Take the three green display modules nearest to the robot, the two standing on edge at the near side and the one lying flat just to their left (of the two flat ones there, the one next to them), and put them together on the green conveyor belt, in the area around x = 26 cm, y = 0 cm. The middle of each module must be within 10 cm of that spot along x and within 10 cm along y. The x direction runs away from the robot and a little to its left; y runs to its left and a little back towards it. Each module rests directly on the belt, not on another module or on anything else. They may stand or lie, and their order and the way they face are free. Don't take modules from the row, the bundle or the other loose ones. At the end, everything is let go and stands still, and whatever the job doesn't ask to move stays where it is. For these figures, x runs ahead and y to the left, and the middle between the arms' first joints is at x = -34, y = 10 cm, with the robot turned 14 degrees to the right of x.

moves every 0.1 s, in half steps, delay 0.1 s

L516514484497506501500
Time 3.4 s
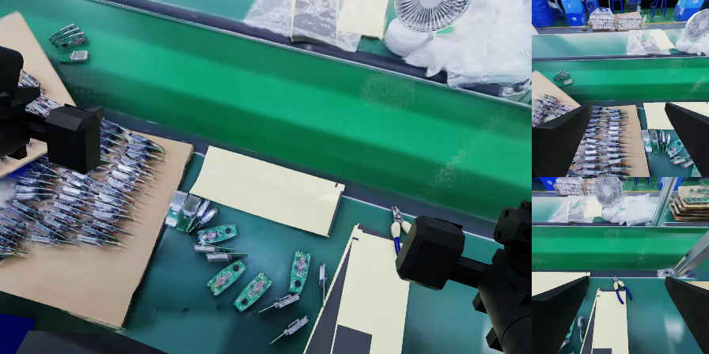C566 R559596277524566571595500468087 L440591317525561575595501468085

L535526468497510503500
L558542444497516503500
L572554430494520504500
L583564421492524506493
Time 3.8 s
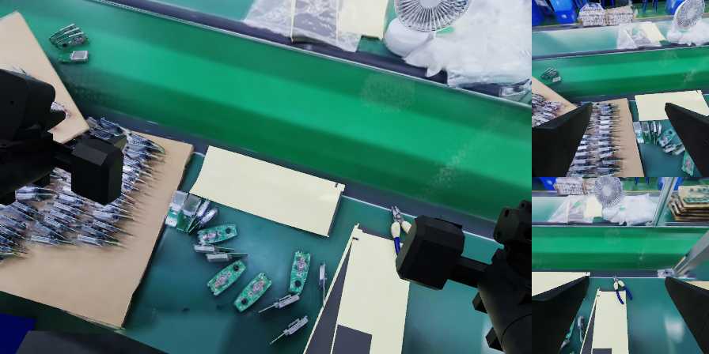C566 R559596277524566571595500468087 L448598309530564571592501460085

L587566416492526506493
L588566414494526504490
L588566414494526506500
L588566414492526506487
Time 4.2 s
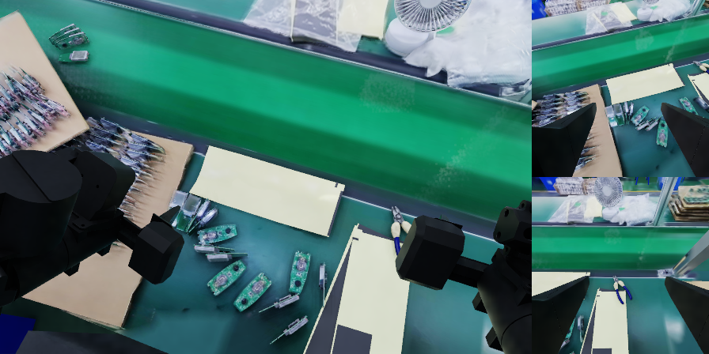C566 R559596277524566571595500468087 L466611292540569561583502444071

L588568414492526506500
L588570414492526506487
L588568414494526506500
L588568414492526506487
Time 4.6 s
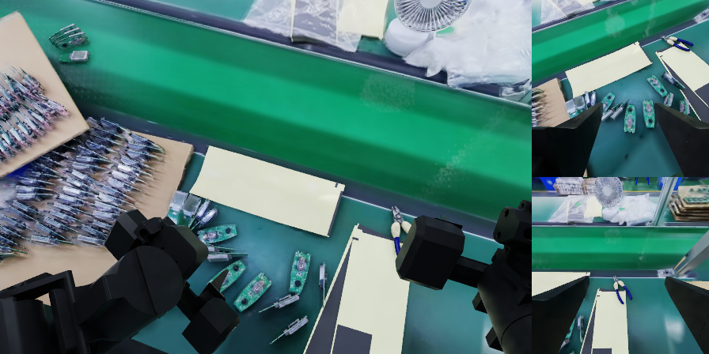C566 R559596277524566571595500468087 L483625274547574549571502429055

L588568413492526504500
L581562421492524504492
L574558429494522504500
L556540450497512503500
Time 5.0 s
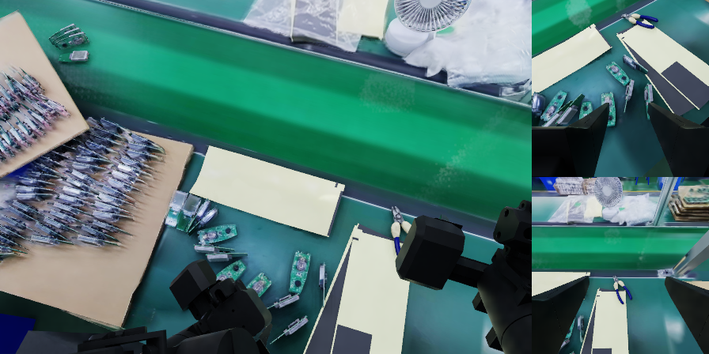C566 R559596277524566571595500468087 L501640256551578535556500417045

L541528462
L522512480
L506504494
hold
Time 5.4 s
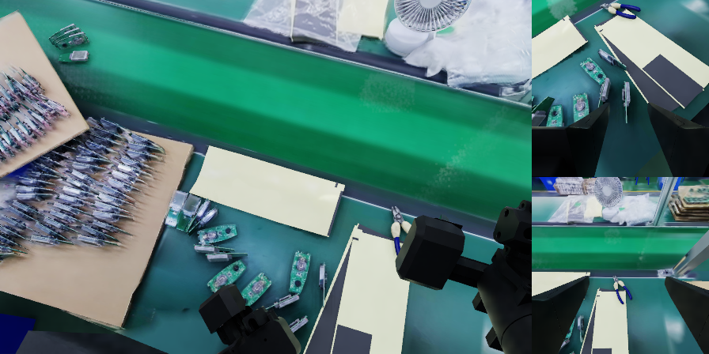C566 R559596277524566571595500468087 L506644251552579534555500416045

hold
hold
L513512507500500500490
L524522515501498498490
L531536520501498498492
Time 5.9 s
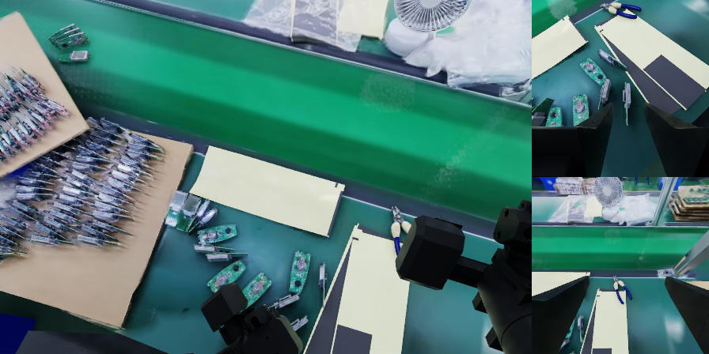C566 R559596277524566571595500468087 L507645252551579534555500416033

L534542518500498500500
L523544512500498500495
L514540507500500500505
L505532504
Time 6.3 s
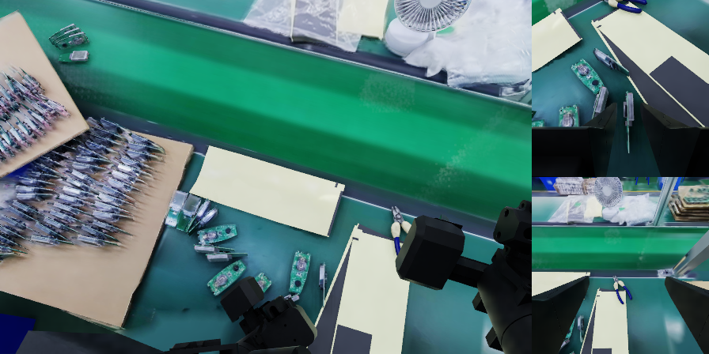C566 R559596277524566571595500468087 L512655255551578535556500417028

L502524505
L501512503500500500479
L502504501500500500479
L500500500500500500492
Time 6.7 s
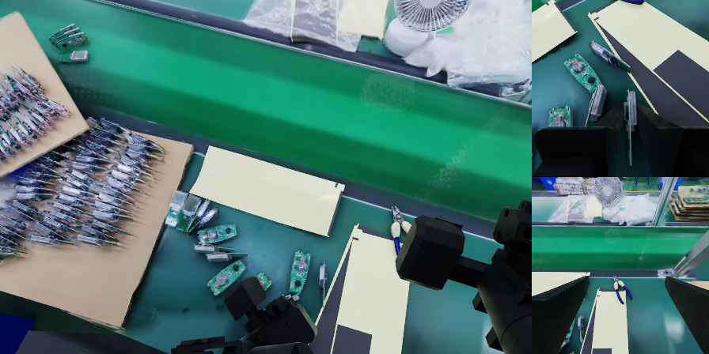C566 R559596277524566571595500468087 L513657256551578535556500417012

hold
hold
hold
L500486500
L500472500
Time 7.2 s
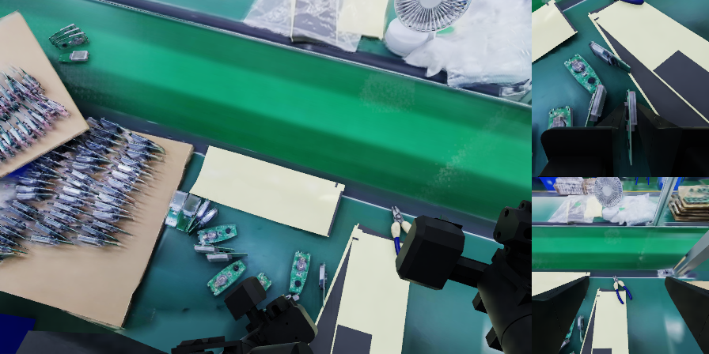C566 R559596277524566571595500468087 L513657256551579535556500417010

L499448502
L502426505
L501450504
L499482502
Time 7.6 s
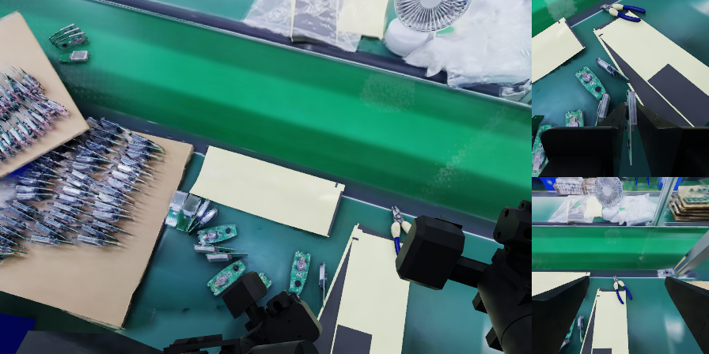C566 R559596277524566571595500468087 L513646257551578535556500417010

hold
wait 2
L502494524500498500500
L503490550500496500500
L505486582500492500500
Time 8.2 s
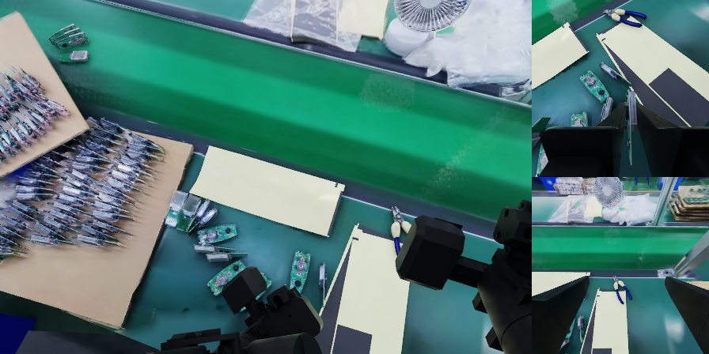C566 R559596277524566571595500468087 L513646259551579535557500418010

L504486597500492500500
L503492618500490500500
L503496628500490500500
L503500635500490500500
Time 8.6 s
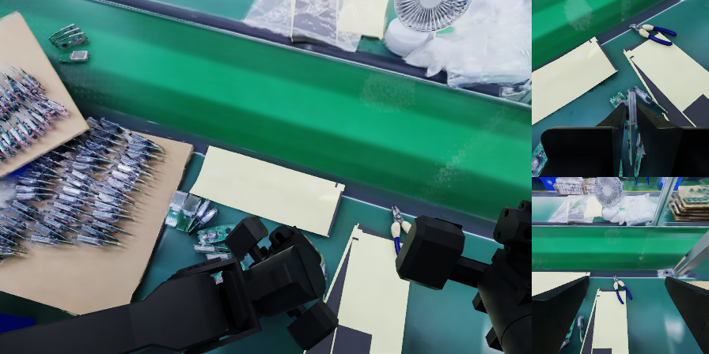C566 R559596277524566571595500468087 L514644280549579538562500421010

L505500635501490498500
L503500635500490500500
L504502633500490500500
L503502635500488500500
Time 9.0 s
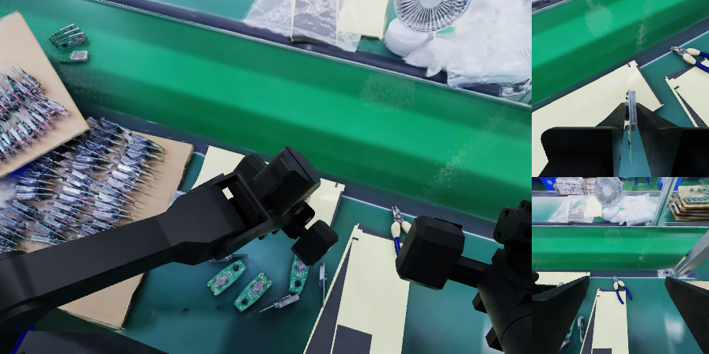C566 R559596277524566571595500468087 L515645310545579541568499427010

L503500635500488500500
L504508633500490500500
L506512632500492500500
L510534610
